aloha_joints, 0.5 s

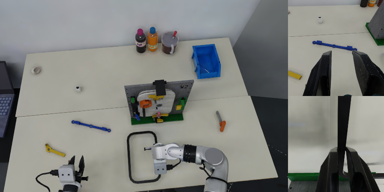R joints -81 -37 82 -5 -29 -12 73, 283 -33 45, 25 0 -97, -1 100 0, 10. L joints 33 52 50 -44 -74 41 2, 249 278 180, 94 -8 -33, -8 -100 1, 27. Camera 79 22 1017, 44 -2 -90, -8 -100 -2
[0.572, 0.909, 0.876, -0.762, -1.290, 0.715, 0.039, 0.32, -1.418, -0.654, 1.436, -0.080, -0.513, -0.218, 1.267, 0.12]

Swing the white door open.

[0.572, 0.909, 0.876, -0.762, -1.290, 0.715, 0.039, 0.33, -1.440, -0.926, 1.370, -0.109, -0.192, -0.334, 1.334, 0.00]
